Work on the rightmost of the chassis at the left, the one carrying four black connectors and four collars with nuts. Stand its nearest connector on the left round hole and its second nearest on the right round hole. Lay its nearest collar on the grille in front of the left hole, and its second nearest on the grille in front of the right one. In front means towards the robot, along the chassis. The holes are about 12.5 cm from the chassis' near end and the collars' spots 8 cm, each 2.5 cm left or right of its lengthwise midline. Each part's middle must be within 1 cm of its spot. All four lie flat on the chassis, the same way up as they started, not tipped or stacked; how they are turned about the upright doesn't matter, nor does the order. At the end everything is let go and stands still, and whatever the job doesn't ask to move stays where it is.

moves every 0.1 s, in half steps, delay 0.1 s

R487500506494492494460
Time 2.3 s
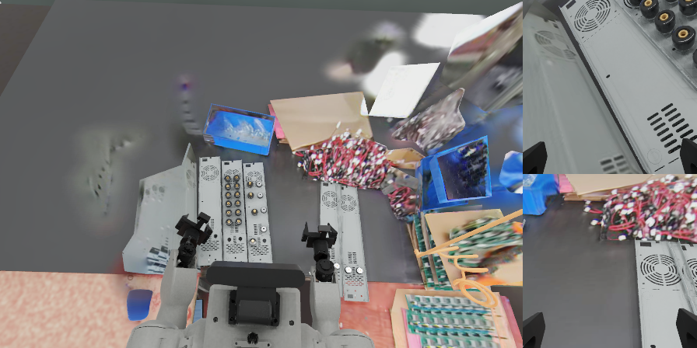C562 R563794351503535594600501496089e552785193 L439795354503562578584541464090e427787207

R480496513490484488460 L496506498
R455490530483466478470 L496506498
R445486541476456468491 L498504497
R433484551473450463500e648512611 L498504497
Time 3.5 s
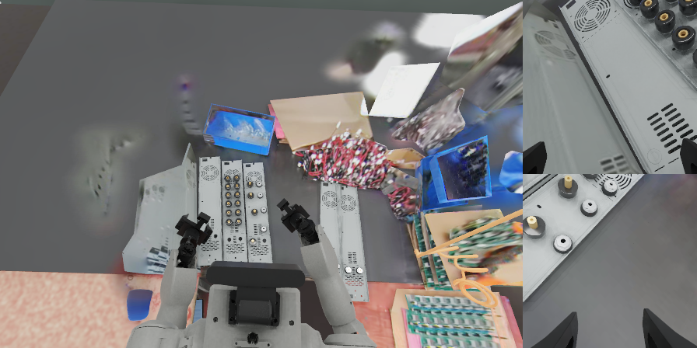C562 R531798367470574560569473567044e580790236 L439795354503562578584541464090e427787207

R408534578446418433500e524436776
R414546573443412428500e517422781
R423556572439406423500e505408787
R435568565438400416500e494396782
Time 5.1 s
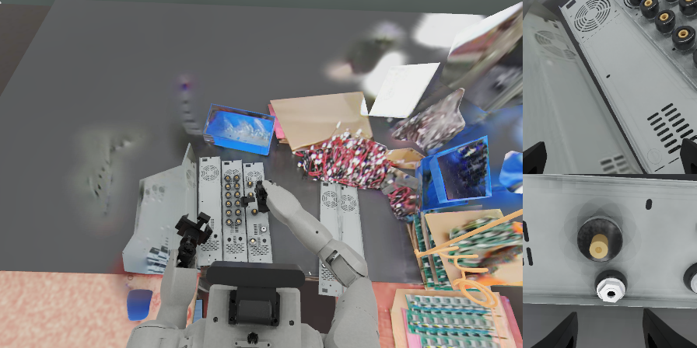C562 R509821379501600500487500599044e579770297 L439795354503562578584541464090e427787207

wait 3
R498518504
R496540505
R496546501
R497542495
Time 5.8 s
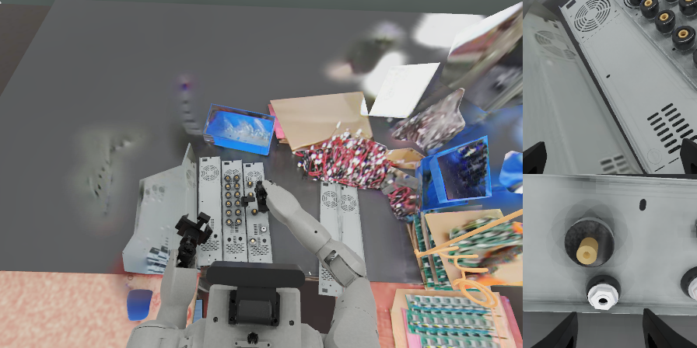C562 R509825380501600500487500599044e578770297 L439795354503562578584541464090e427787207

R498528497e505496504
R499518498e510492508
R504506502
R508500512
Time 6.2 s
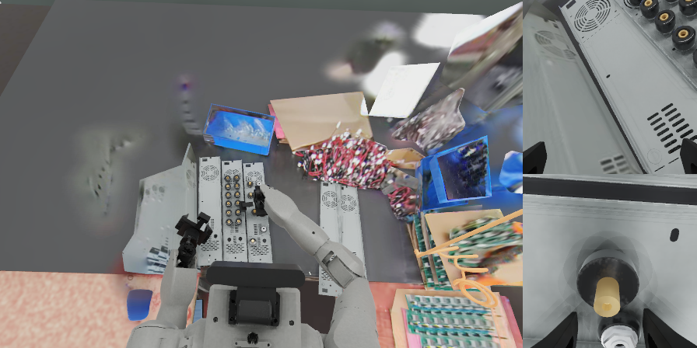C562 R506831377500600498485502599044e577771296 L439795354503562578584541464090e427787207

R509498511502504499474
R507498507502502499474
R503498505502502499487
R503498505502502499491
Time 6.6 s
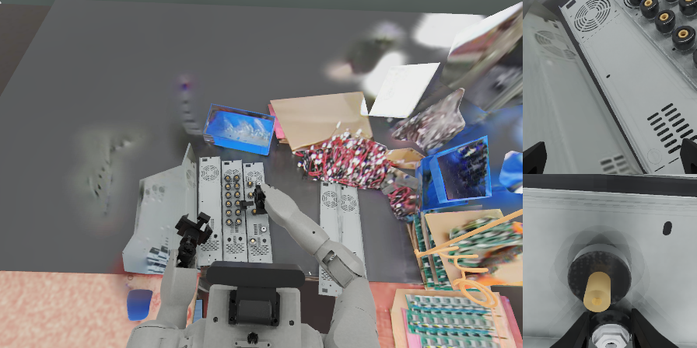C562 R507832378500600499486501599028e577771296 L439795354503562578584541464090e427787207

R505498504502500499491
R504498502500500500491
R502482503
R502464503
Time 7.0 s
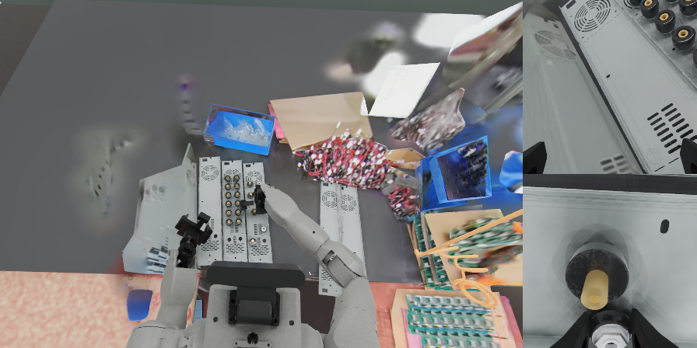C562 R507831378500600499487501599028e577770297 L439795354503562578584541464090e427787207

R504452502e527476518
R503450505e529472522
R503468505
R501488502
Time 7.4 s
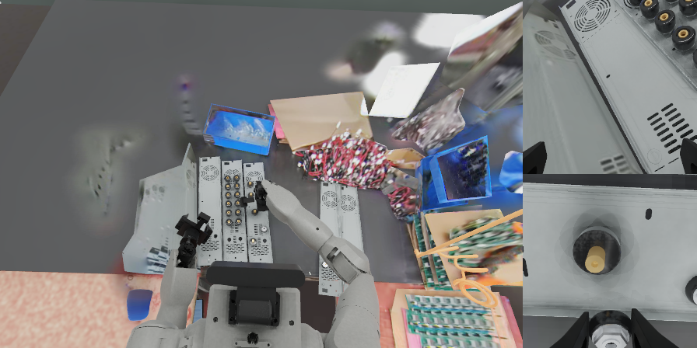C562 R508823380500600499487501599028e581767300 L439795354503562578584541464090e427787207

R497500495
R496506491
R496506491
R496506491
R496504493
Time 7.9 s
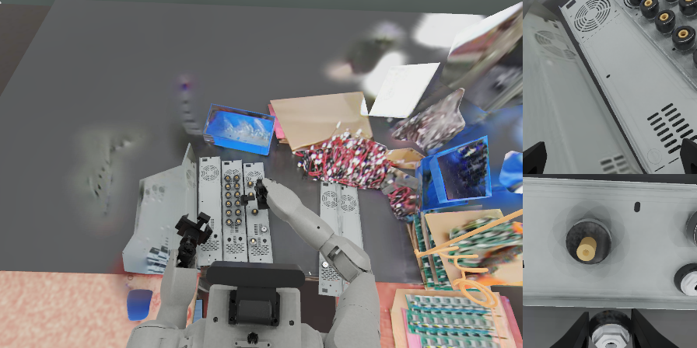C562 R508822380500600500487500599028e581766300 L439795354503562578584541464090e427787207

hold
hold
hold
R500496478500496500490
R500494457500490500490
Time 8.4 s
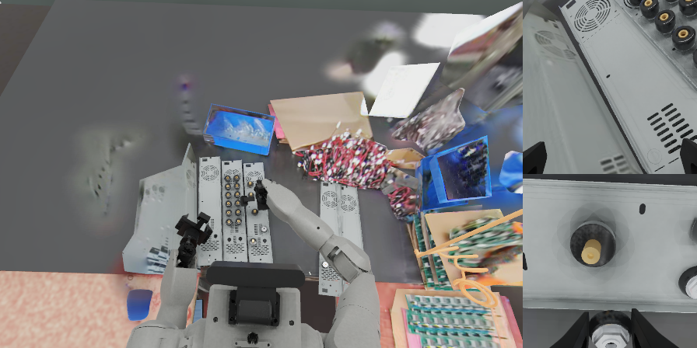C562 R508822379500600500487500599028e582767300 L439795354503562578584541464090e427787207

R504496418500488500490
R510498395502488499490
R511502375499488498490e573498454
R509506372499488498490e570494454
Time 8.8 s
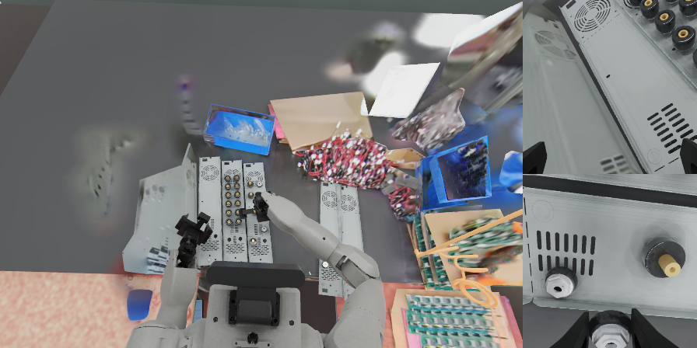C562 R507820363500600500479500598028e590768293 L439795354503562578584541464090e427787207

R511502378500488500490
R509498384501488502490
R508522404500488500490
R506544422499488498490
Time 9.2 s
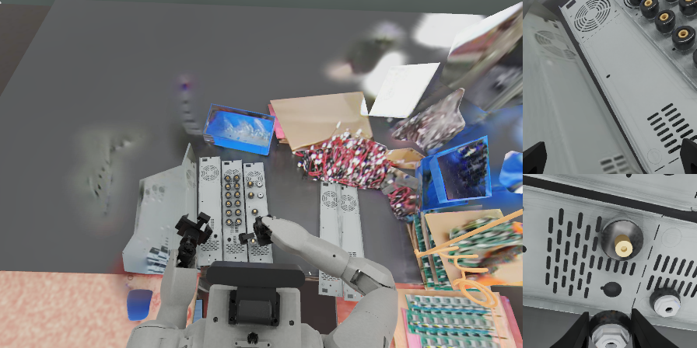C562 R508820338499600500470500595028e601768284 L439795354503562578584541464090e427787207

R505548463502494499490
R502540489
R502528503
R502520506
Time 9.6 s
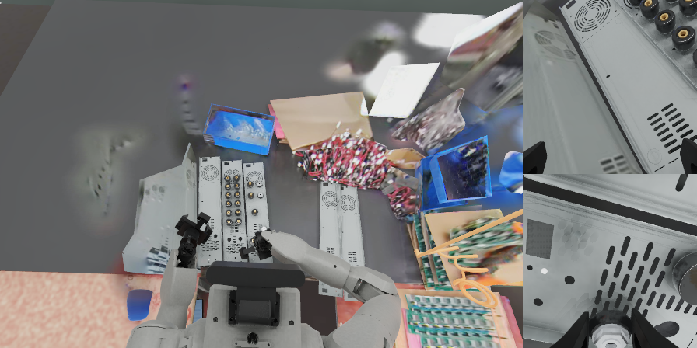C562 R508829330500600500466500594028e603770278 L439795354503562578584541464090e427787207

R499508506
R498504504
R498500504
R499500506
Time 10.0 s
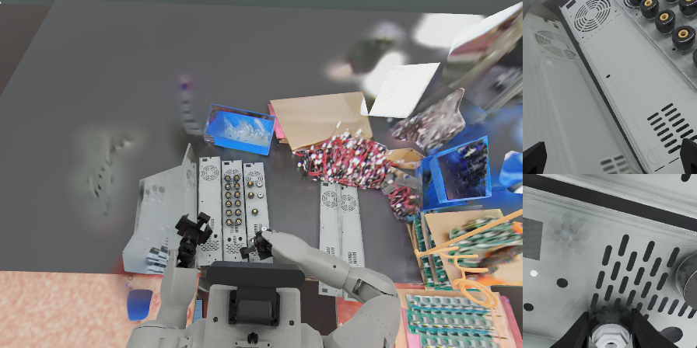C562 R509831330500600500466500594028e603771277 L439795354503562578584541464090e427787207

R498500504
R498500504
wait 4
R500500500500500500514
R501500502500500500514
R500500500500500500510
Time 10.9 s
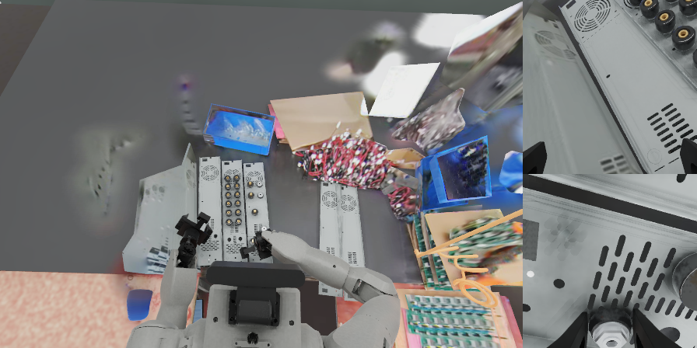C562 R509831331500600500466500594035e602771277 L439795354503562578584541464090e427787207

hold
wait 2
R500480500
R500460500
R504440531500502500506
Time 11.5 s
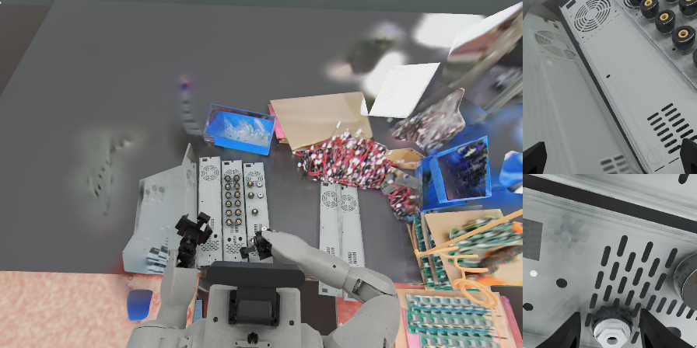C562 R508830330500600499466501594040e602770278 L439795354503562578584541464090e427787207

R508428567502504499506
R512450605504506499500
R510476625504506499500
R504504600502506499500
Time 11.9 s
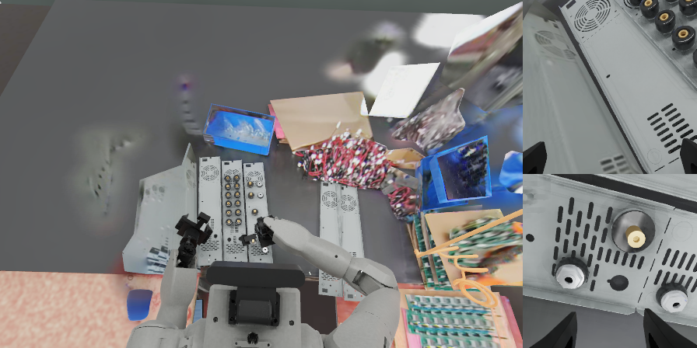C562 R510819344500600500469500595045e601767285 L439795354503562578584541464090e427787207

R497514572500506500500
R491524530498506501500e484494520
R490526507498506501500e492498510
R497520499
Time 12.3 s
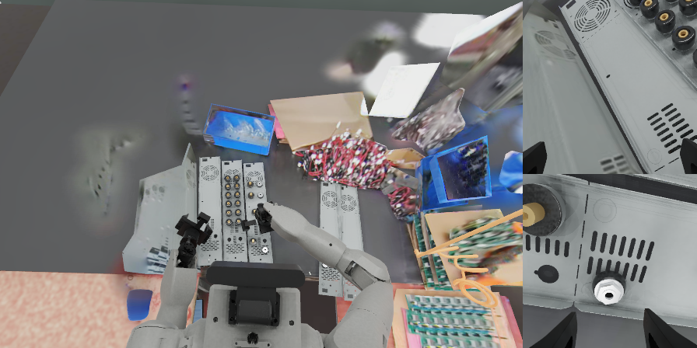C562 R509823355500600500473500596045e596766291 L439795354503562578584541464090e427787207

R498512501
R497508499
hold
hold
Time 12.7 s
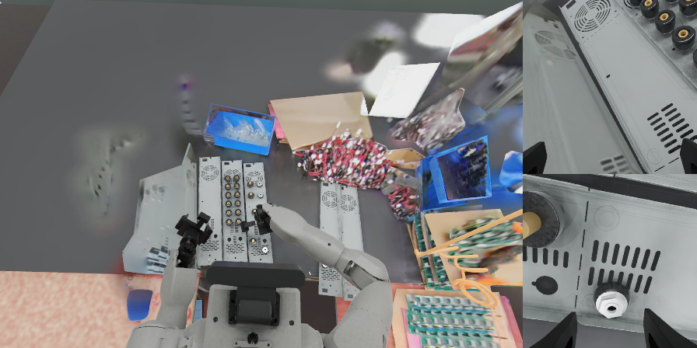C562 R509825355500600499474501596045e596767291 L439795354503562578584541464090e427787207

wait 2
R501512502
R502526503
R502528499
R499524496
